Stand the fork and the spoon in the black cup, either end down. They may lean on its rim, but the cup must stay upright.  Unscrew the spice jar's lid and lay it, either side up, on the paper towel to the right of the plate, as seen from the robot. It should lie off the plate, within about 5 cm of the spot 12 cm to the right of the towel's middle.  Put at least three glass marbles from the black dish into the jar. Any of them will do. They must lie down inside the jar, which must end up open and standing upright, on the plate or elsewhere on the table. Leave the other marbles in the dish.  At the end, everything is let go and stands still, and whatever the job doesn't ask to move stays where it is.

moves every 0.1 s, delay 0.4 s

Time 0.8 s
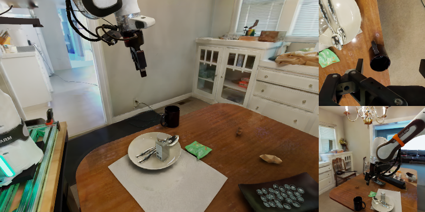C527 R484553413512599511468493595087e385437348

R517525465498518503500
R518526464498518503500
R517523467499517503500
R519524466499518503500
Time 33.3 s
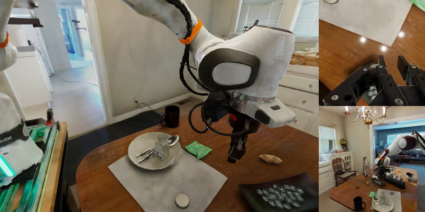C527 R558596339497600505542496591027e454474345

R533519487499504501500
R528519489499503501500
R524519492
R520517493
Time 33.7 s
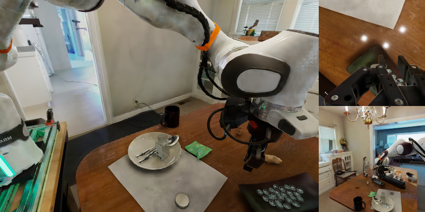C527 R568598334496600507549496587027e460484342

R517516495
R515515495498501501500
R513514496
R512514495
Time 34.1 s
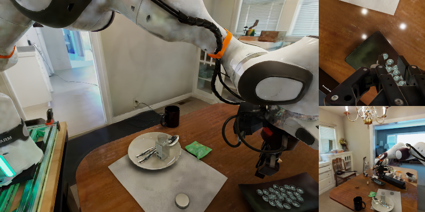C527 R574601330496600507552496585027e463494340

R511513496
R508513496
R506512498
R503511499
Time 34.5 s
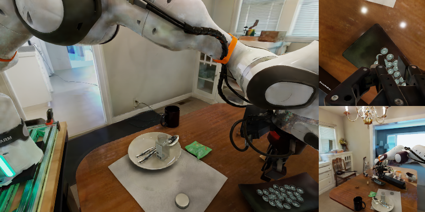C527 R578602329496600507553496584027e465500339

R502510500
R501509500
R500509500
R500508500
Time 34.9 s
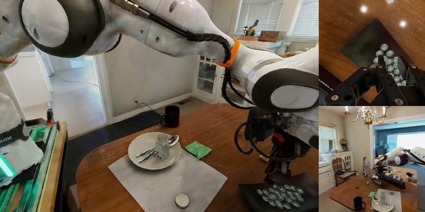C527 R580603328496600507554496584027e466505339

R501506500
R501503501
hold
hold
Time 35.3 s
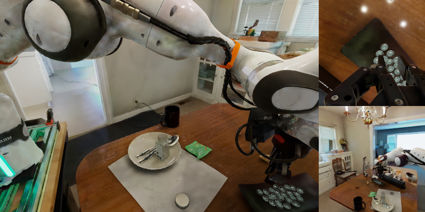C527 R580604328496600507554496584027e466507339

R499498499
R499499498
R498499499
hold
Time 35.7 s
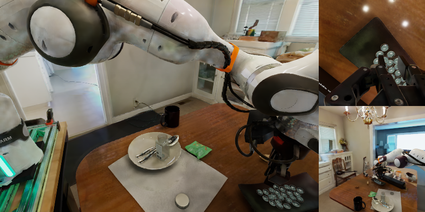C527 R580606328495600505553498585027e467509339

hold
hold
hold
hold
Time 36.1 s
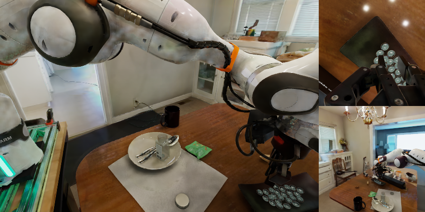C527 R580606328495600505553498585027e467509339

hold
hold
hold
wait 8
R501501500
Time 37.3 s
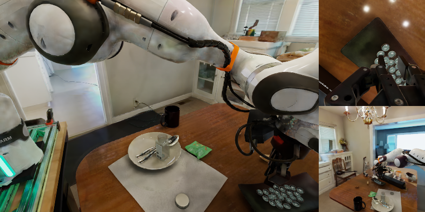C527 R580605328495600505553498584027e467508339

R502501500
R502501500
R502501500
R501514501
R501525501501498499500
R501530501
R501533501
R502531501500497499500
R503526501500497499500
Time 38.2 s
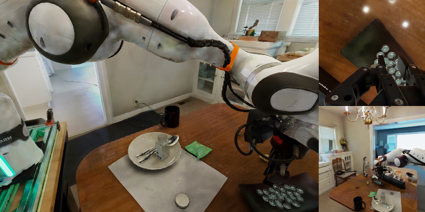C527 R579606329495600506554498584027e467508339

R505520500500497498500
R506516500500497498500
R507514499500498498500
R506514499
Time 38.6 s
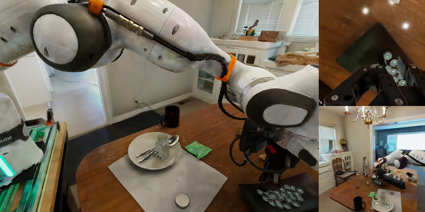C527 R578615329494600507553498585027e467512339

R507515499
R507515499
R508514499
R508511499
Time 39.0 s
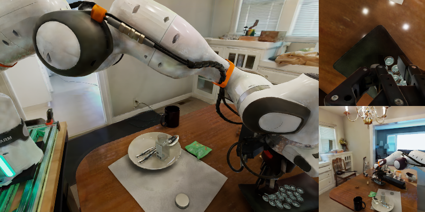C527 R577618330494600507552497585027e467514339

R508508499
R508506499
R508506499
R507506499
